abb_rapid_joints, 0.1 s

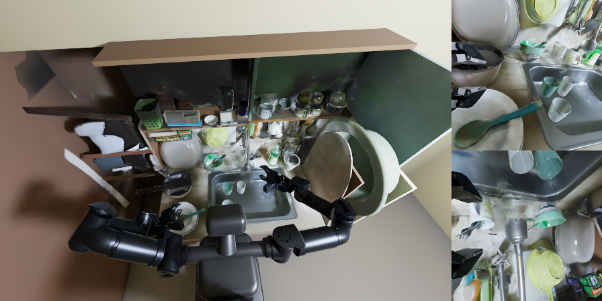R joints -74 -84 99 -111 1 -8 -5, 506 -278 304, 76 56 -32, 39 -1 92, 71. L joints 8 138 -46 -154 21 3 39, 293 275 292, 73 -39 -56, -62 -5 -78, 35. Camera -126 0 1343, 63 -3 -78, -7 -100 -1
T_ROB_R: MoveAbsJ [-73.5,-84.4,99.0,-111.0,1.2,-8.3,-4.7], vmax, fine, tool0;
T_ROB_R: g_MoveTo 70.8;
T_ROB_L: MoveAbsJ [8.2,137.9,-45.8,-154.1,21.1,2.7,38.8], vmax, fine, tool0;
T_ROB_L: g_MoveTo 34.8;

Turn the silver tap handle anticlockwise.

T_ROB_R: MoveAbsJ [-73.1,-78.6,98.4,-102.9,1.8,-13.2,-13.8], vmax, fine, tool0;
T_ROB_R: g_MoveTo 72.1;
T_ROB_L: g_MoveTo 34.6;
